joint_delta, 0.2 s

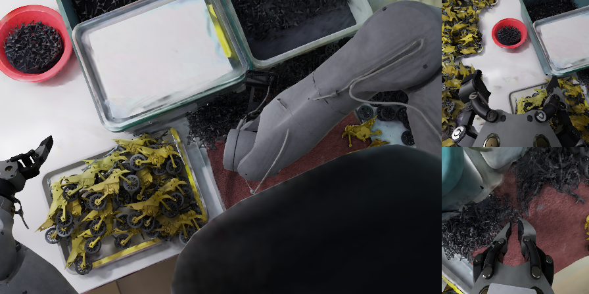R joints 14 -84 -52 -106 135 33 -66, 354 -151 43, 40 -36 -84, -52 -85 12, 13. L joints 83 -85 -118 -118 60 -35 -69, 457 348 211, 80 -22 -56, -27 -96 -1, 121. Camera 194 29 944, 14 -6 -99, -37 -93 0

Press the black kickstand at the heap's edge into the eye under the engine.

R482480512535539487476501
